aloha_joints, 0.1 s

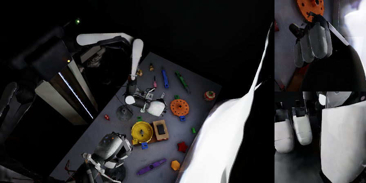R joints 16 -56 82 -113 77 0, 463 -118 291, 36 28 -89, 17 -96 -23, 42, tips 9 103 79, 8 36 85, 20 74 15, 38 74 5, 55 71 -2. L joints 36 -79 64 90 74 -10, 436 258 39, -2 43 -90, 99 11 3, 39, tips 22 -102 76, 21 -37 78, 18 -72 14, 37 -71 3, 52 -70 -7. Camera 555 -161 951, -28 41 -87, 83 56 0
[0.621, -1.386, 1.111, 1.567, 1.291, -0.175, 0.42, 0.022, -0.102, 0.076, 0.021, -0.037, 0.078, 0.018, -0.072, 0.014, 0.037, -0.071, 0.003, 0.052, -0.070, -0.007, 0.278, -0.980, 1.429, -1.974, 1.337, 0.001, 0.42, 0.009, 0.103, 0.079, 0.008, 0.036, 0.085, 0.020, 0.074, 0.015, 0.038, 0.074, 0.005, 0.055, 0.071, -0.002]

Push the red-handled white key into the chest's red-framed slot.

[0.662, -1.408, 1.159, 1.568, 1.266, -0.179, 0.39, 0.022, -0.102, 0.076, 0.021, -0.037, 0.078, 0.018, -0.072, 0.014, 0.037, -0.071, 0.003, 0.052, -0.070, -0.006, 0.278, -0.980, 1.429, -1.974, 1.337, 0.001, 0.49, 0.009, 0.103, 0.079, 0.008, 0.037, 0.085, 0.020, 0.074, 0.015, 0.038, 0.074, 0.005, 0.055, 0.071, -0.002]
